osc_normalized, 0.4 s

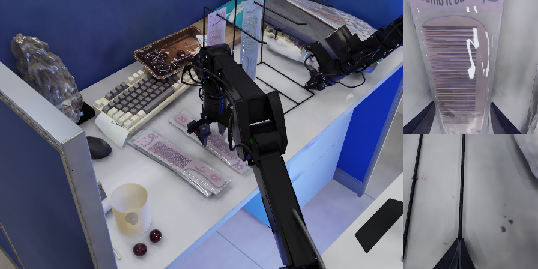R 420 -258 12, 61 10 -78, -5 -98 -17, 4. L 457 94 21, 2 2 -100, -1 100 2, 61. Camera -135 694 843, 52 -49 -70, -69 -73 0

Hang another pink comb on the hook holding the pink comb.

[0.000, 0.000, 0.000, 0.000, 0.000, 0.000, 1.00, -0.022, -0.004, 0.142, -0.039, -0.004, 0.040, -0.07]
